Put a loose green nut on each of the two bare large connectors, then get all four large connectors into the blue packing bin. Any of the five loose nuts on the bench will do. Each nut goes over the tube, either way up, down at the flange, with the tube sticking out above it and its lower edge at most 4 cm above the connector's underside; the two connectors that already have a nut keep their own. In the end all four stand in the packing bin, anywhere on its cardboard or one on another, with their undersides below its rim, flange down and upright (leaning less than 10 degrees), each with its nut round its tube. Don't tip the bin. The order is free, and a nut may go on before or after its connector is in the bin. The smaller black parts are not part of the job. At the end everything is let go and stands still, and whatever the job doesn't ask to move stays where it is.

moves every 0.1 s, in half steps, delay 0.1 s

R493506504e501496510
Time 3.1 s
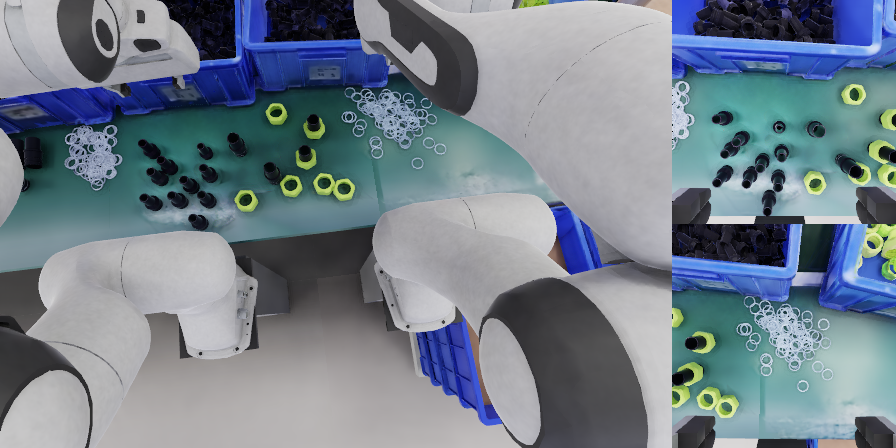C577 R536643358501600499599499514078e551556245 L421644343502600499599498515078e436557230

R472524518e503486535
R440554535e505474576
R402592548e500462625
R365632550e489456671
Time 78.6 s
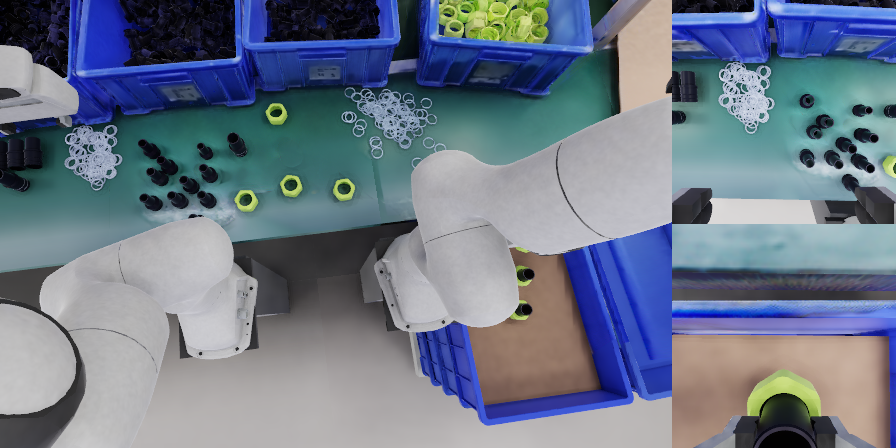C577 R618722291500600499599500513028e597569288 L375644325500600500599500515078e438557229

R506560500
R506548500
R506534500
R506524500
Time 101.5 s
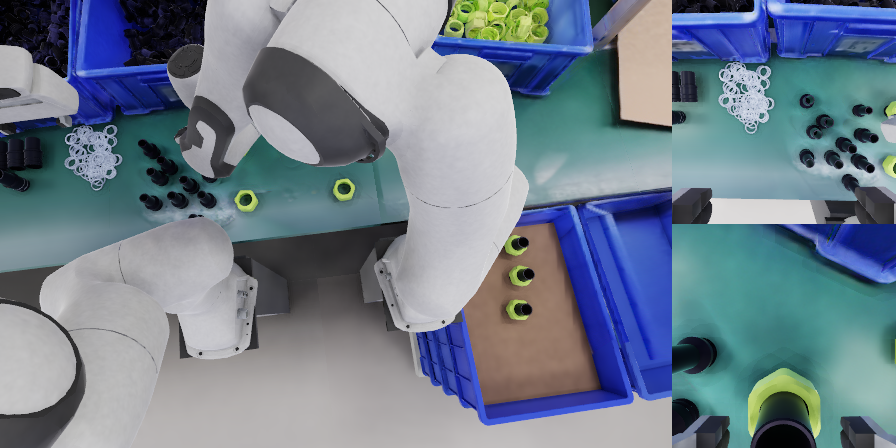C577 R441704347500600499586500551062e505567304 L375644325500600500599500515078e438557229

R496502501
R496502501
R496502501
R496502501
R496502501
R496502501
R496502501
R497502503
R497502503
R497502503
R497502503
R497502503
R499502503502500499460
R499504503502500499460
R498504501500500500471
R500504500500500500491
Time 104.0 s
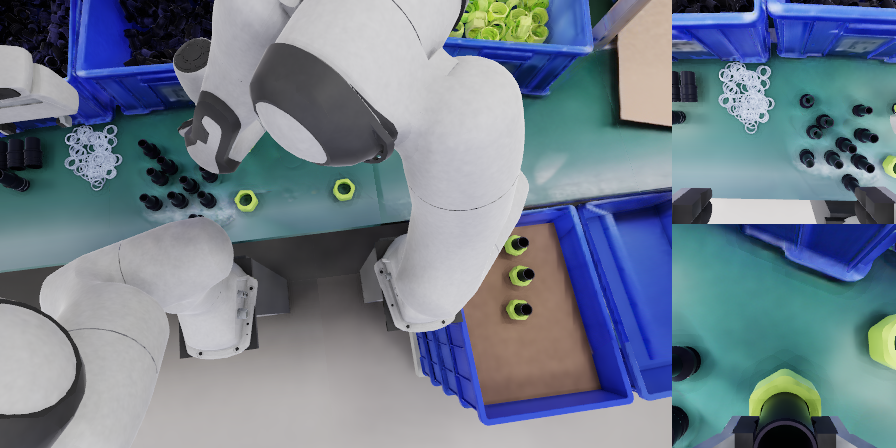C577 R446701349500600501590499543028e508565304 L375644325500600500599500515078e438557229

R591462488498528501490
R595462488499530503490
R591464488499530503490
R587466487499528503490
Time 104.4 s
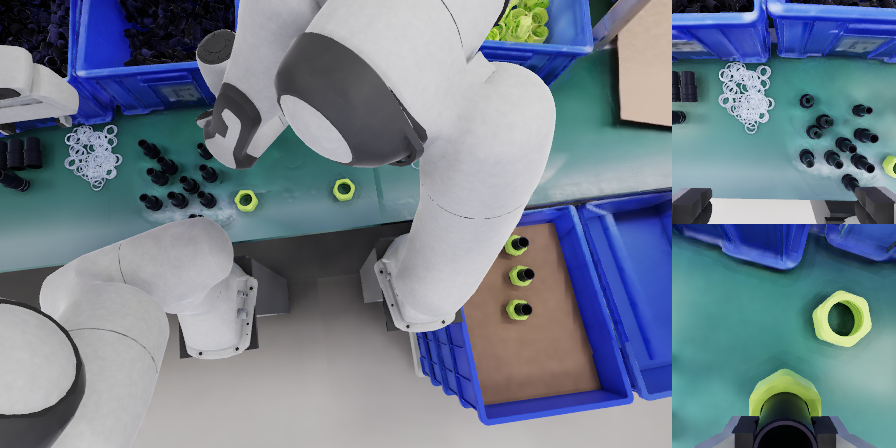C577 R457699351502600501595498532028e514561302 L375644325500600500599500515078e438557229

R564470484499522504490
R556472483499520504490
R549474483499518504490
R547476484497518503490
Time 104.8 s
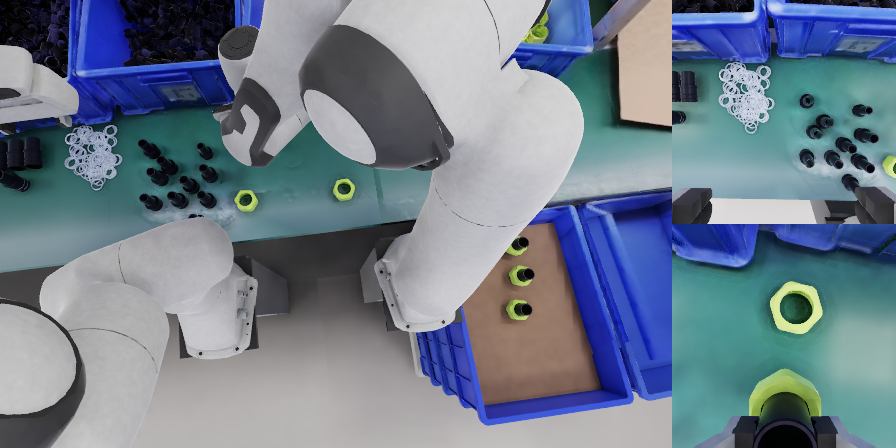C577 R466696351501600501597498523028e519558300 L375644325500600500599500515078e438557229

R546476486497516503490
R542478486499516503490
R537478485499514503490
R533480485499514503490
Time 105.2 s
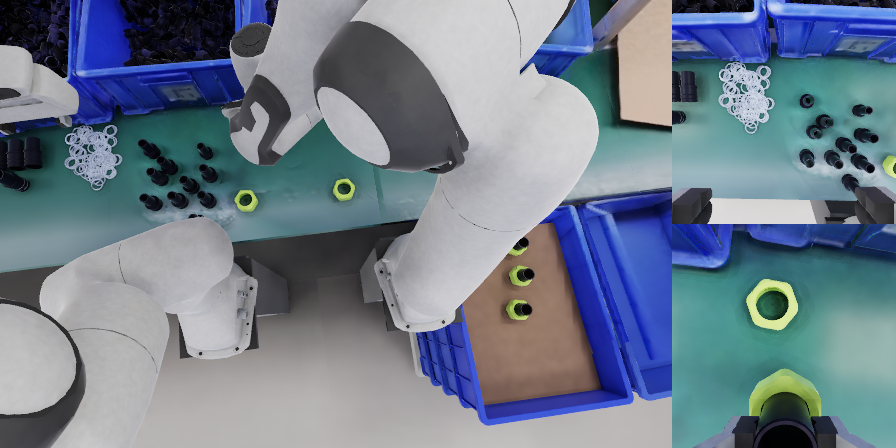C577 R471695351501600501598498518028e522557298 L375644325500600500599500515078e438557229

R533480485499512503490
R532480487499512503490
R527482486499510504490
R523482486499508504490
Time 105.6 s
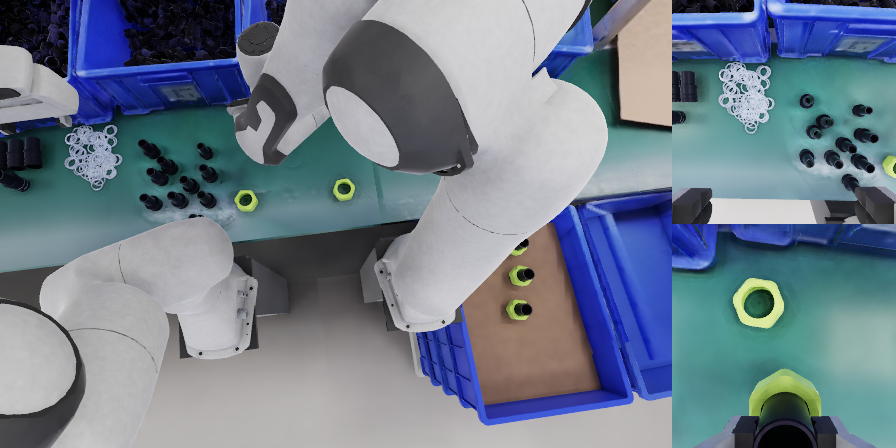C577 R473695351501600500599498516028e523556298 L375644325500600500599500515078e438557229

R518484485499506503490
R514486487499506503490
R513486487499506503490
R513486487499506503490
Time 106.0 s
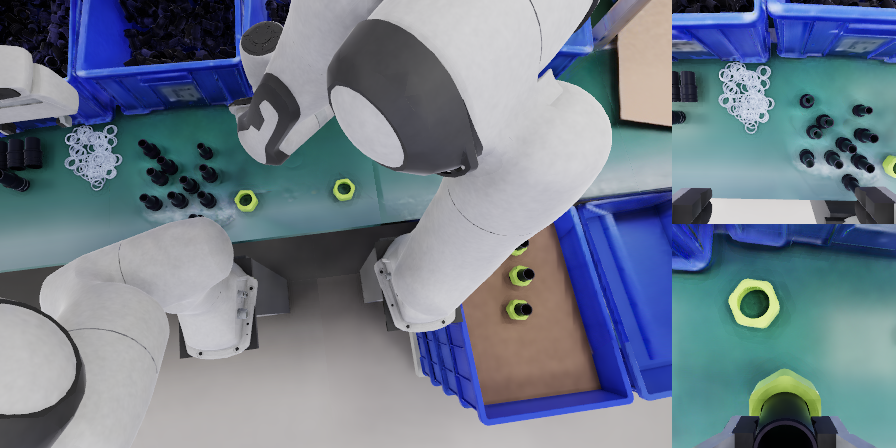C577 R474695351501600501599499515028e524556297 L375644325500600500599500515078e438557229

R513486487499506503490
R509488489
R504492492
R501498496
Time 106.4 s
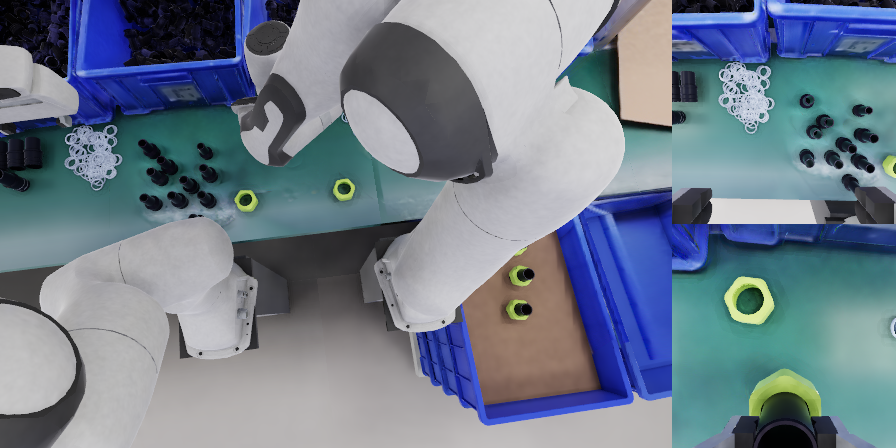C577 R476693350500600500599500512028e526555296 L375644325500600500599500515078e438557229

hold
R498504501
R496504501
R496504501
R496504501
R496504501
R496504501
R496504501
R496504501
R496504501
R496502501
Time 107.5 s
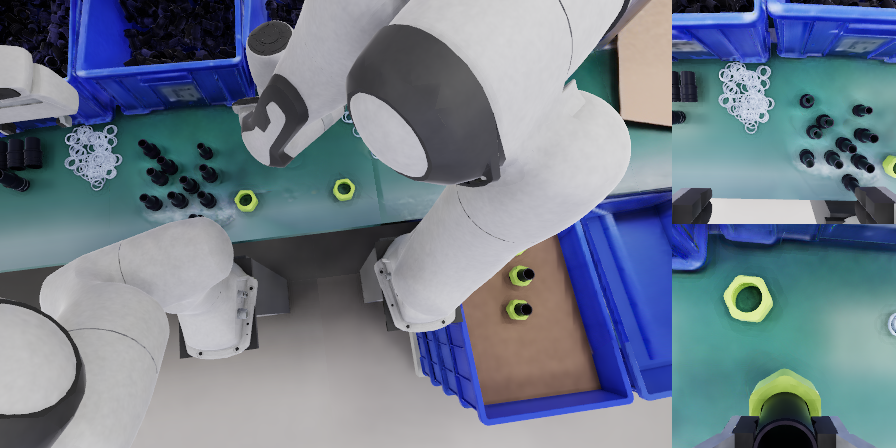C577 R476693349500600500599500512028e527554295 L375644325500600500599500515078e438557229

R497502503
hold
hold
hold
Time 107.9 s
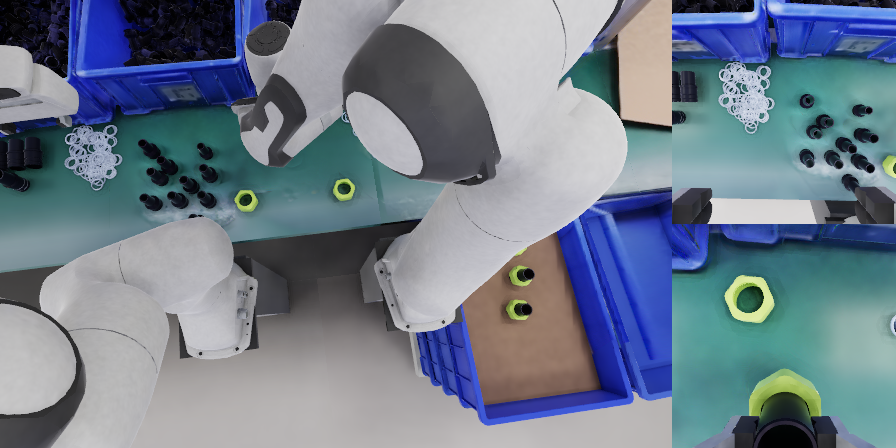C577 R475693350500600500599500512028e527555296 L375644325500600500599500515078e438557229

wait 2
R504498501e502500499
R513498508e504498501
R530500519e510498503
R549500532e517498507
